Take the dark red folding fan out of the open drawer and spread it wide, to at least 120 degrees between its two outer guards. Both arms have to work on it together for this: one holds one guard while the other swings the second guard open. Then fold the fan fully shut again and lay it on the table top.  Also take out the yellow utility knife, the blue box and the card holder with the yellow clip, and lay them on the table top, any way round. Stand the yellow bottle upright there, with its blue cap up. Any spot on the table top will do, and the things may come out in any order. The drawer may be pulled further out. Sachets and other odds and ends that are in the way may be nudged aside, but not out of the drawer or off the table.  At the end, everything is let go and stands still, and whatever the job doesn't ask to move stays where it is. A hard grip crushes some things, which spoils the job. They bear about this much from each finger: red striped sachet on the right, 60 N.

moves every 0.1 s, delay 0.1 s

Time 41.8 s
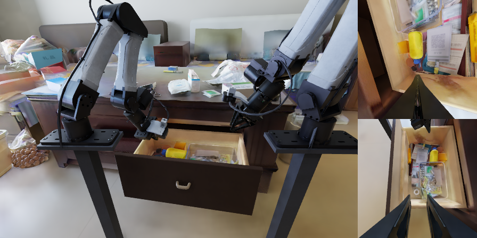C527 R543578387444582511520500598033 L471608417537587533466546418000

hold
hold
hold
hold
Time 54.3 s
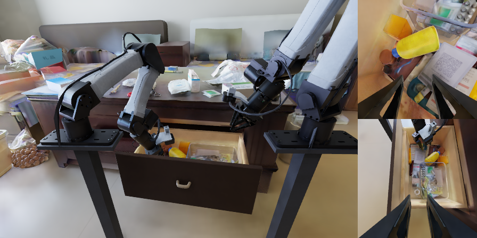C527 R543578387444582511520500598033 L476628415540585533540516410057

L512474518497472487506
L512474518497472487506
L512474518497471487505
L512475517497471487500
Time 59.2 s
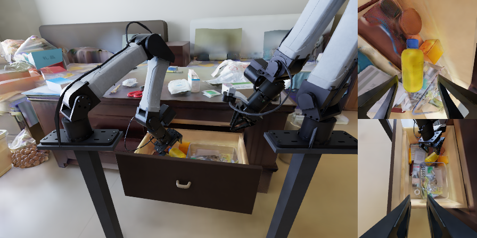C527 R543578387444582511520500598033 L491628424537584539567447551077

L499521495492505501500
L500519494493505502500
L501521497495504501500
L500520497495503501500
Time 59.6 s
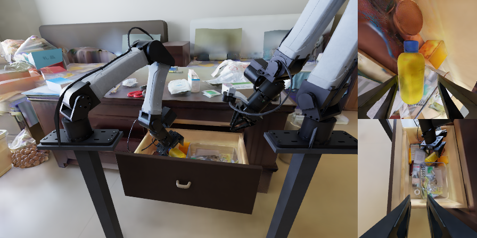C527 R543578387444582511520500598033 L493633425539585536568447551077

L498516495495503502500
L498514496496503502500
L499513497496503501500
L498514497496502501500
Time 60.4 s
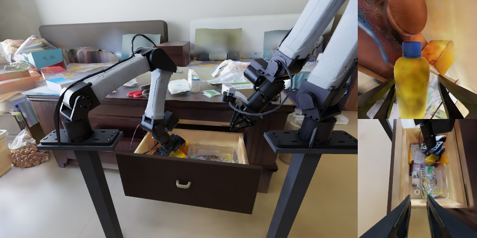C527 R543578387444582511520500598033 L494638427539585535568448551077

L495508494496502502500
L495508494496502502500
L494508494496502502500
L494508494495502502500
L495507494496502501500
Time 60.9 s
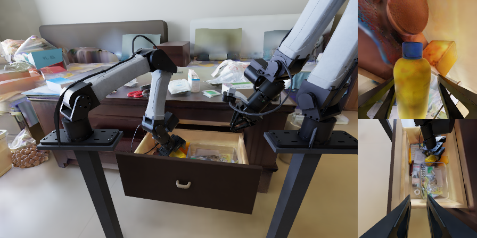C527 R543578387444582511520500598033 L494639426539586534569448551077

L497505495497502501500
L496504495497501501500
L495504495497501501500
L496503496
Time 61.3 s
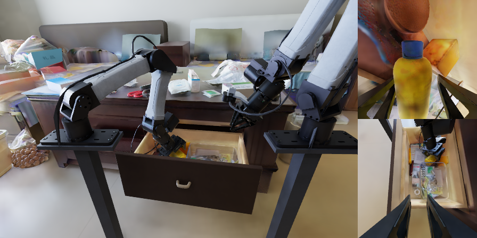C527 R543578387444582511520500598033 L494639426540586533569448551077

L496503496
L496503496
L497503497
L497503497
L497503497
L497503497
L497503497
L497503497
L497502497
L497502497
L497502497
L497502497
L497502498
L498502498
L498502498
L498502498
L498502498
L499501499
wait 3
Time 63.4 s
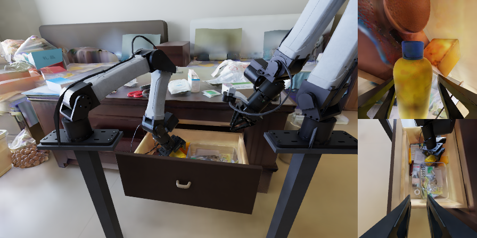C527 R543578387444582511520500598033 L494639426540586532569449551077

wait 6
L499501499500500501492
L499501499500500501492
L500500500500500500484
L502498502501500499484
L504496504502500498484
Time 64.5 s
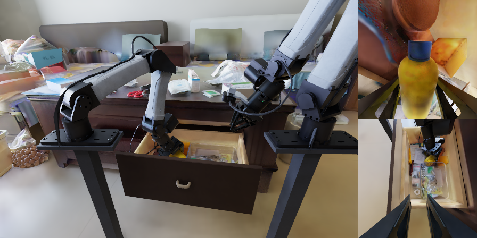C527 R543578387444582511520500598033 L493641424538588529570452552057

L505495505503500498484
L505495505503500498484
L505495505503500498484
L504495506503499498492
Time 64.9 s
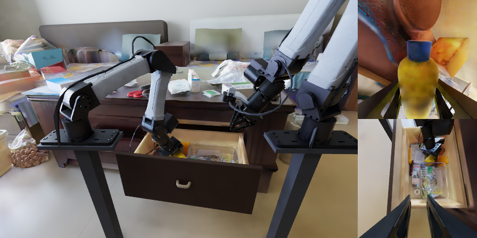C527 R543578387444582511520500598033 L493641424538588529570452552055

L504495506503499498492
L499493504502499498492
L494490501
L491487499
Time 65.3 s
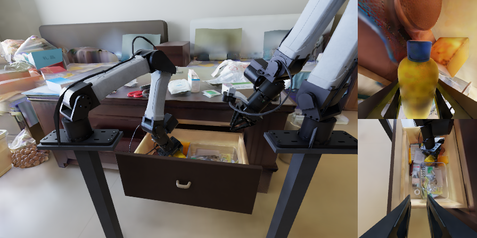C527 R543578387444582511520500598033 L492641423538588529570452552055

L491483501
L491480503503500499490
L490478501
L490476498
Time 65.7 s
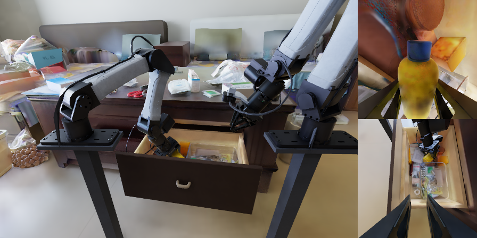C527 R543578387444582511520500598033 L488638421539587529569451553055

L495473499
L498462495504501498490
L503450497506500496490
L504434496507499495490
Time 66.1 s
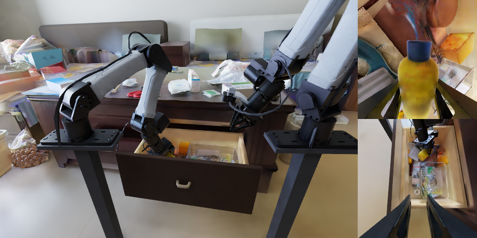C527 R543578387444582511520500598033 L480633411534591523573459555055

L509423503509499493490
L514414512512499492490
L520434521512499491490
L515436519511499493490
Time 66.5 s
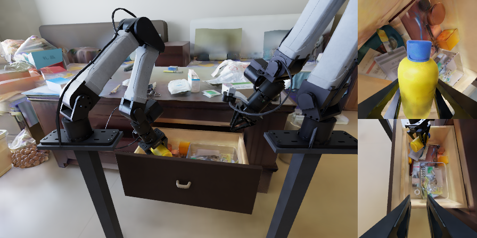C527 R543578387444582511520500598033 L477613406535590525572457554054

L505436513510502501490
L498423510512504507490
L496416513515507512490
L492420513515508516490
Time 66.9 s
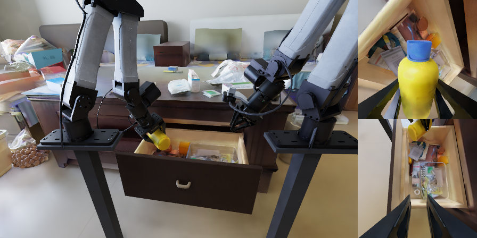C527 R543578387444582511520500598033 L476594407532589531575456549054

L481426510512508520490
L475428510511508522490
L470428516511508522490
L466427521513509522490
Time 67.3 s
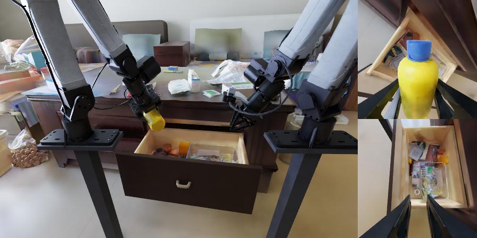C527 R543578387444582511520500598033 L469572409517591537587468538054

L460429527513509522490
L455430533514509522490
L453431539517508519490
L453432542519508517490
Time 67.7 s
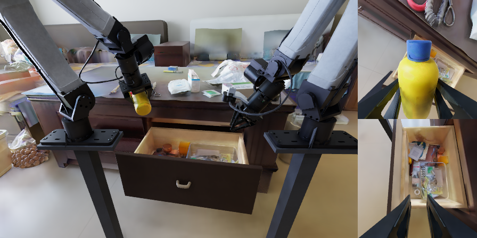C527 R543578387444582511520500598033 L457559414503591540594483531054

L469445534518507511490
L469444538520507509490
L466441544524507507490
L474444541523505504490
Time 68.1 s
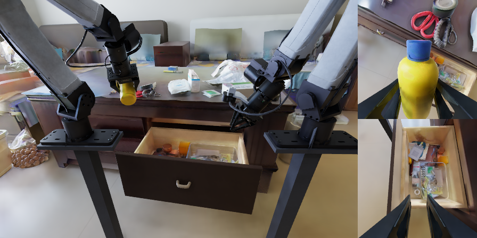C527 R543578387444582511520500598033 L444552420493589545596494526054

L480441544525505502490
L487441548526507501490
L491444546525505499490
L488440550528505500490
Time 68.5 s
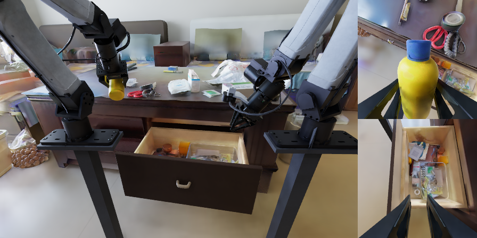C527 R543578387444582511520500598033 L434549424489587549597498525054

L496443545527505499490
L491440551529505499490
L494443547527504499490
L489440553529504500490
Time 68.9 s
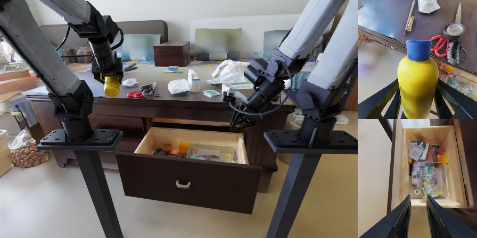C527 R543578387444582511520500598033 L429546430489583555597498522054

L495443548527504499490
L488441554528504501490
L493442548527504500490
L496442545526503500490
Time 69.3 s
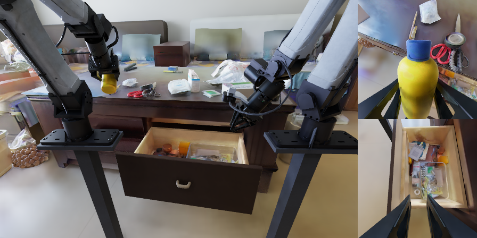C527 R543578387444582511520500598033 L425545434489581558598499521054

L492440550528504501490
L493442547527503501490
L485440555530503502490
L490439549529503502490
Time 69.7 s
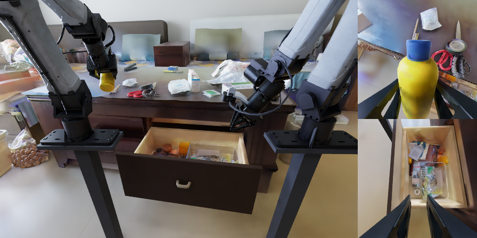C527 R543578387444582511520500598033 L422544438489578561598499520054

L494439545527503502490
L499439539526503502490
L492437548528503503490
L491439546527503502490
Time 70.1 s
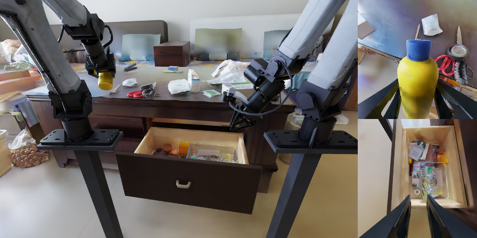C527 R543578387444582511520500598033 L421543442488576564598499519054

L492440543526502502490
L496438538526503502490
L491436548529503503490
L491437547528503503490
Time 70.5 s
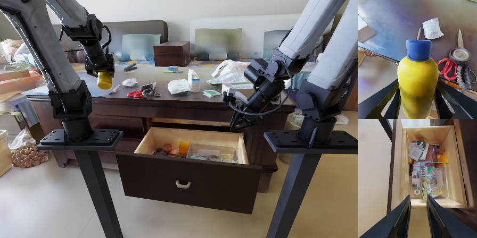C527 R543578387444582511520500598033 L418543445488574566598499518054

L491438544527502503490
L496437537526502503490
L498437535526502502490
L490436546528503504490
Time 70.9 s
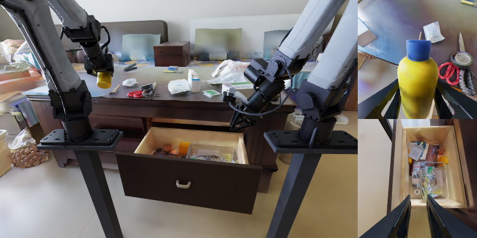C527 R543578387444582511520500598033 L417543448488573567598499518054

L490436545528503504490
L483439553529502505490
L487447544525502504490
L483451549526503504490
